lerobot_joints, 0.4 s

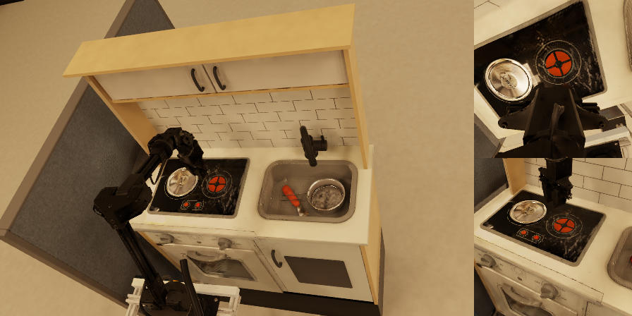R joints 3 18 6 3 65 25, 346 25 87, 0 2 -100, -40 -92 -2, 25. Camera -214 -495 931, 54 38 -75, 20 -93 -32
{"j1.pos": 3.4, "j2.pos": 18.2, "j3.pos": 5.7, "j4.pos": 3.2, "j5.pos": 64.7, "j6.pos": 25.2, "grip.pos": 45}

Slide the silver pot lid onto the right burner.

{"j1.pos": 10.0, "j2.pos": 22.9, "j3.pos": 2.7, "j4.pos": 2.0, "j5.pos": 63.6, "j6.pos": 20.7, "grip.pos": 44}
